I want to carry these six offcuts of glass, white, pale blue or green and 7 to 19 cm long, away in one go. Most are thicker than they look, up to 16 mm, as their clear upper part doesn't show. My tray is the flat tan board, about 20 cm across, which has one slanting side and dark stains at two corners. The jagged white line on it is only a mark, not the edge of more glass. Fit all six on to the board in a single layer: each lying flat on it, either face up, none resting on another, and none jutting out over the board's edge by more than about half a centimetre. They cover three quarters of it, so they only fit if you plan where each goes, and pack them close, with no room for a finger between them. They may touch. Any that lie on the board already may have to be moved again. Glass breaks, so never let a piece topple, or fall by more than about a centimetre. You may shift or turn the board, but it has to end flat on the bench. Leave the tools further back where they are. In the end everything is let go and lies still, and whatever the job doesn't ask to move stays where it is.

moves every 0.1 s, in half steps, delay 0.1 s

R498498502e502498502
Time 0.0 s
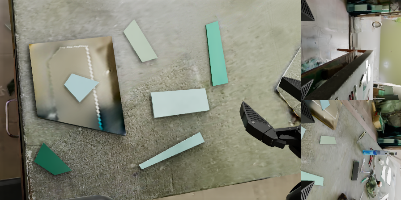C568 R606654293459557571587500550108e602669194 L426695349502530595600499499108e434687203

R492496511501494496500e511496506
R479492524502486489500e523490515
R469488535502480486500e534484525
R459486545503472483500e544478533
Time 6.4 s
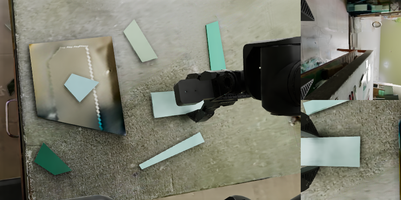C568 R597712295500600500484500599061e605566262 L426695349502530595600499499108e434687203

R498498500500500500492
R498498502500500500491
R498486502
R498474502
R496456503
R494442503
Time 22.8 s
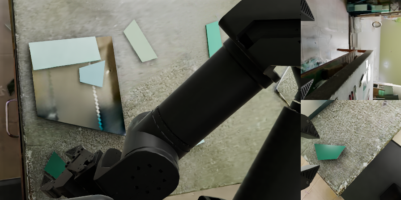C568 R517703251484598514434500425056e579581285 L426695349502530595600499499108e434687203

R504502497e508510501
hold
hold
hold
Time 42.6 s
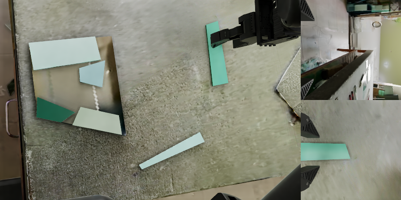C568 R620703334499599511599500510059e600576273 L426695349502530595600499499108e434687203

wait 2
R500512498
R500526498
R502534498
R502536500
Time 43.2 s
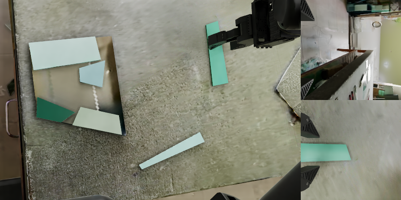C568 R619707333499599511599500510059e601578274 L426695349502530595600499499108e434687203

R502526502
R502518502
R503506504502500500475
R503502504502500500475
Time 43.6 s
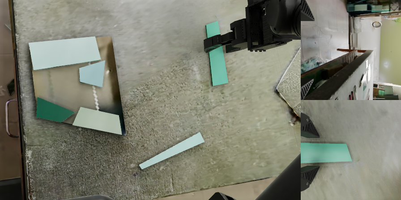C568 R619711333499599511599500510053e601580275 L426695349502530595600499499108e434687203

R504498501500500498481
R504498501500500498492
R503498504502500498492
R503498504502500500491
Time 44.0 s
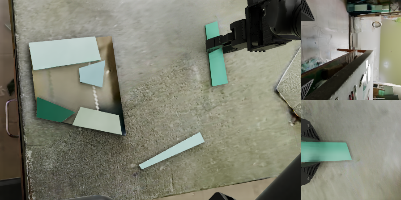C568 R620711333500599511599499510044e601580275 L426695349502530595600499499108e434687203

hold
hold
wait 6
R500488500
R500476500
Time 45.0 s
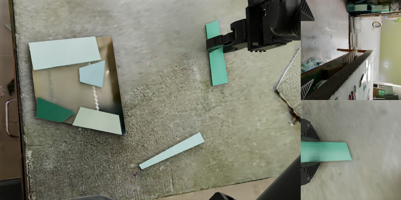C568 R620710333499599511600500510044e601579274 L426695349502530595600499499108e434687203

R496460499500498500490
R491446497
R466440491500488500490
R443442483500478500490
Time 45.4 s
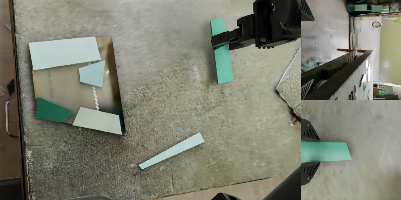C568 R618701332499599511599499514044e600573271 L426695349502530595600499499108e434687203

R408458468500466500490
R386474458500460500490
R369488452498456502490
R367494453500452502490
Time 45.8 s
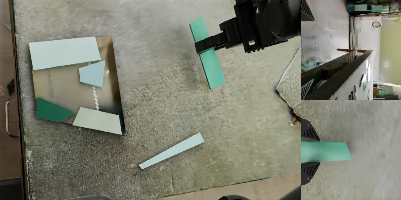C568 R597695325497599510592499540044e597563266 L426695349502530595600499499108e434687203

R366498451500452502490
R366498449498452502490
R368498448498452500490
R368500448500452500490
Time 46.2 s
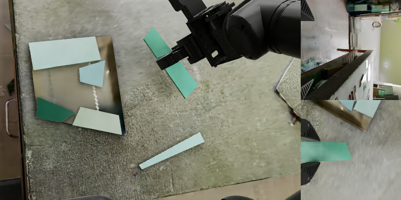C568 R570695315493599509573499568044e591558265 L426695349502530595600499499108e434687203

R368502446500452500490e458492515
R369504444498452500490
R367508444498452500490
R369514444498452500490
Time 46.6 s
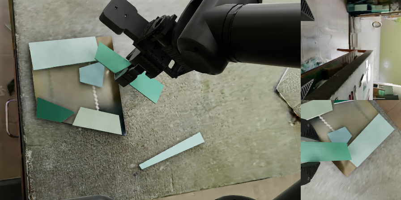C568 R544695306490599506546499589044e580557269 L426695349502530595600499499108e434687203

R384524448498456500490
R397530454498460500490
R429528463498472498490e473534535
R454522477498484498490e497536531
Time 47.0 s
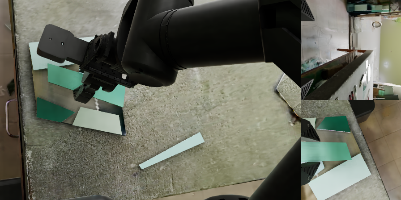C568 R524699298490599504521499598044e569559274 L426695349502530595600499499108e434687203

R473512486498494502490
R489504494
R497502494
R497502494
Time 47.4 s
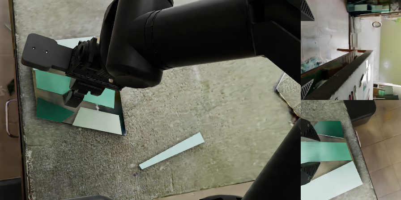C568 R521701297489599503518499598044e569563277 L426695349502530595600499499108e434687203

R497502494
R499502494
hold
hold
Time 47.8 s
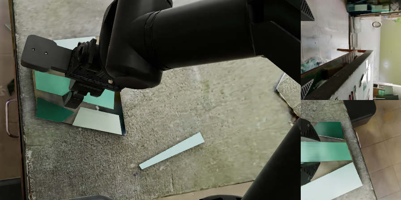C568 R521701296489599503518499598044e569563277 L426695349502530595600499499108e434687203

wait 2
R500504500
R500510500
R500518502
R503522504e515530520
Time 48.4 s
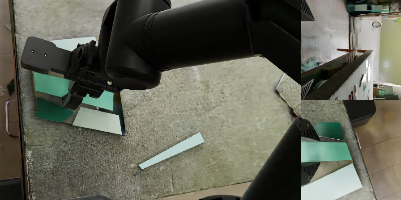C568 R520703296488599502518500598044e569565278 L426695349502530595600499499108e434687203

R504524501e520534521
R498522498
R498514500
R500508502
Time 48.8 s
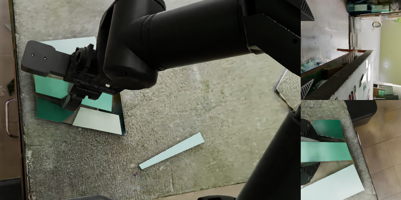C568 R521707295489599502518500598044e571569281 L426695349502530595600499499108e434687203

R501504504500500500514
R501502504500500500506e515512506
Re515512504
hold
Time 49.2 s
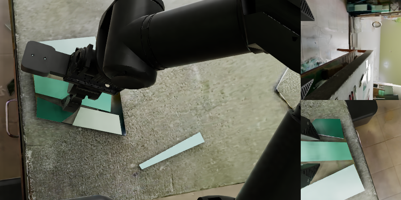C568 R521707296489599502518500598050e572571282 L426695349502530595600499499108e434687203

hold
hold
hold
hold
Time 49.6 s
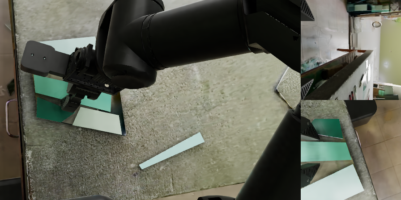C568 R521707296489599502518500598049e572571282 L426695349502530595600499499108e434687203

hold
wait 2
R500490500
R500482500
R505468495500498500500
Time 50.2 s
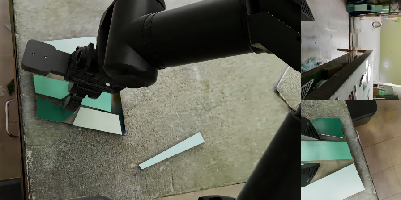C568 R521706296489599502518500598049e574569280 L426695349502530595600499499108e434687203

R513458490500496498500
R541454475500488498487
R567454463500480498487e571466452
R601470445499474494490
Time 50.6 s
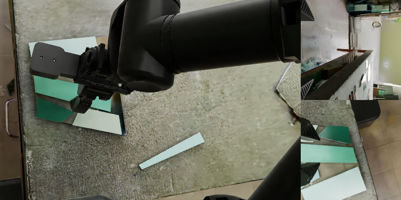C568 R529697291490600501508500600040e583564274 L426695349502530595600499499108e434687203

R615480435501470494500
R626492425499470494500
R623496423499470494500
R623506421499470494500
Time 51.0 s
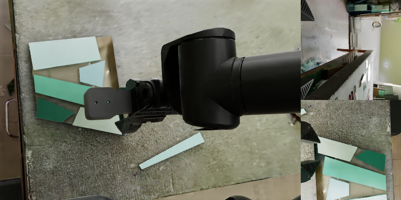C568 R554695278496600500483499599036e602561258 L426695349502530595600499499108e434687203

R621514424499470496500
R610524428499476496500
R607532432499480496500
R577528449497486496500
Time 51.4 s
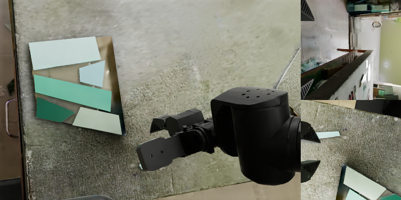C568 R575700266497600501460498592036e613559243 L426695349502530595600499499108e434687203

R555522465497494494500
R525512482e486494514
R508504489e489494510
R503500495
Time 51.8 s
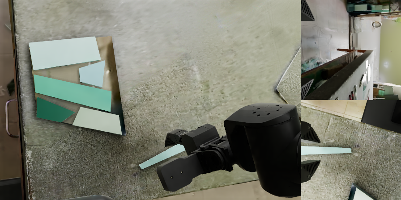C568 R582702261500600500458500591036e610557242 L426695349502530595600499499108e434687203

hold
hold
R502514498
R502526498
R497532496
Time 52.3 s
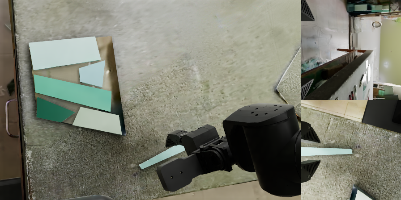C568 R582705261500600501458500591036e611559245 L426695349502530595600499499108e434687203

R498534498
R496528499
R496518499
R498508498498500502474e492504515
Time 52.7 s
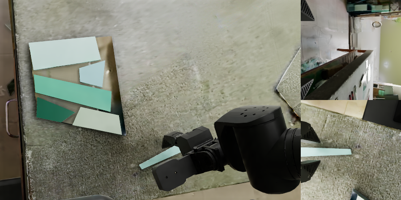C568 R582710261500600500458500591036e614564249 L426695349502530595600499499108e434687203

R500502500500500502474e488496512
R504500499500500498481
R500500498500500498492
R498500498500500500492
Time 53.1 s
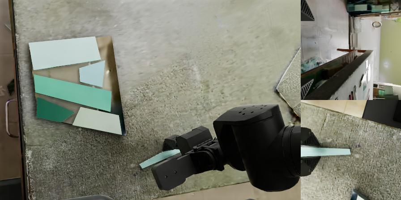C568 R582710262500600500458500591019e613564250 L426695349502530595600499499108e434687203

R497500496498500500492
hold
hold
hold
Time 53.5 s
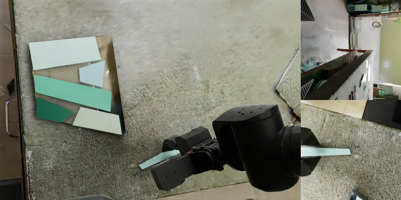C568 R582710261500600500458500591019e612563250 L426695349502530595600499499108e434687203

R500490500
R500478500
R499460504502498500490
R499448506502496500490
R486444525500480500490
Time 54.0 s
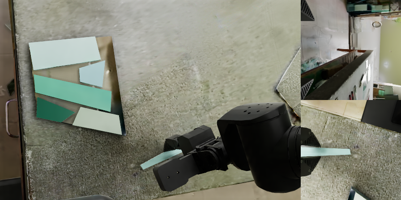C568 R580702261499600499454501589019e607556246 L426695349502530595600499499108e434687203

R472444543502466500490e450450480
R453460574504444499490e458474515
R441476588504428497490
R430490594502422500490
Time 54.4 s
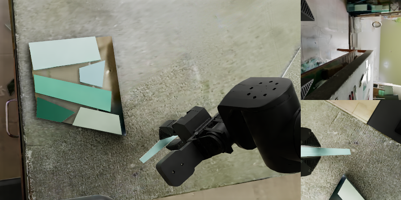C568 R572695273500600499426500567019e601552248 L426695349502530595600499499108e434687203

R424498593500420502490
R422506596500420502490
R424512595502422500490
R432520584502430500490
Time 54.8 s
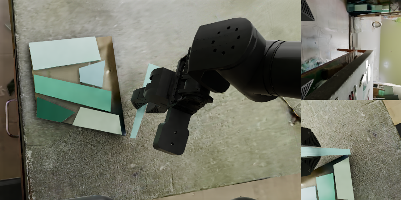C568 R555696293500600500400500509019e593559264 L426695349502530595600499499108e434687203

R439524573500438500490
R457522549500456500490
R471518533500474500490
R488510512498488498490
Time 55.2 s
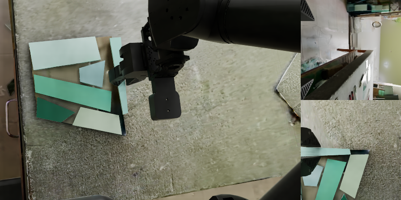C568 R548700302499600500402499482019e585565274 L426695349502530595600499499108e434687203

R495502505
hold
hold
hold
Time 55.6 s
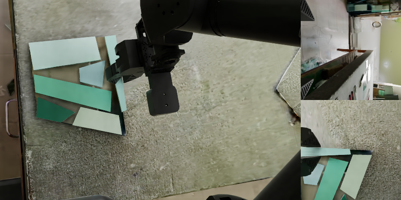C568 R547700303500600499402500480019e583566276 L426695349502530595600499499108e434687203

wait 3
R500506500
R500512502
R500518502
R500522500
R500522498
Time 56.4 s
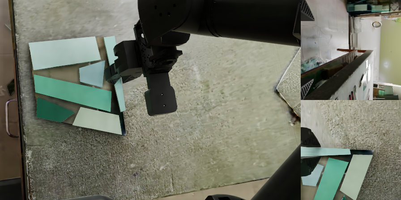C568 R547703303500600499402500480019e583568277 L426695349502530595600499499108e434687203

R500520500
R500514500
R500510500
R500504500502498500514
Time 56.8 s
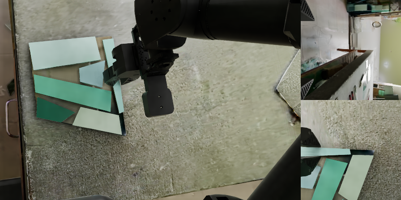C568 R547706303500600499402500480020e582569278 L426695349502530595600499499108e434687203

R500502500502498500506
hold
hold
hold
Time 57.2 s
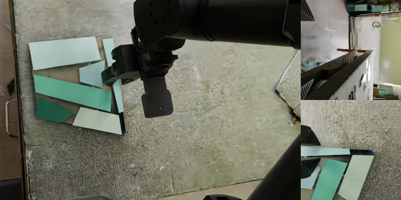C568 R547706303500600500402500479025e583568277 L426695349502530595600499499108e434687203

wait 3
R500476502
R500452500
R492414511500502502540
R485388519500502500540
R461380547504500499540
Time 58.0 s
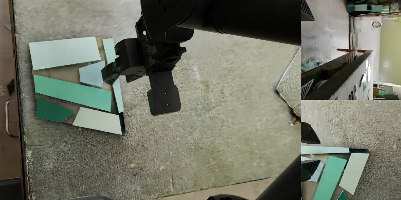C568 R546691303500600498402500480053e581562273 L426695349502530595600499499108e434687203

R441384560504500501540
R424418571504500501540
R417450578504500499532
R423484565500498500518e455544548
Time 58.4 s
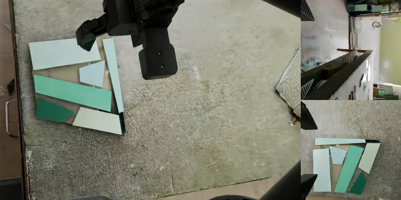C568 R531673316500600500402500480100e572558272 L426695349502530595600499499108e434687203

R431500560500498500507e469556549
R449506537
R465506522
R485504510
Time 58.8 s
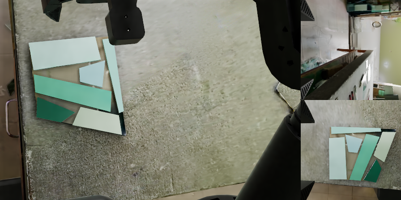C568 R521673325500600500402500479108e566565279 L426695349502530595600499499108e434687203

R494502503e511512508
Re515510506
R496502499
hold
